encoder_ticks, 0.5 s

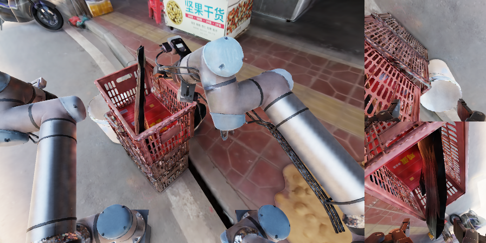R joints 117 -107 93 -127 -82 29, 392 93 761, 62 47 -62, -22 87 44, 70. L joints 108 -115 106 -109 -100 18, 374 513 609, 49 -3 -87, 4 100 -1, 87. Camera -112 32 1137, 63 2 -78, 1 -100 -2
3379,836,3110,599,1116,2372,70,3273,744,3259,807,914,2254,87

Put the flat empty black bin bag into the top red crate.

3379,836,3108,600,1117,2372,70,3273,744,3259,807,914,2254,87
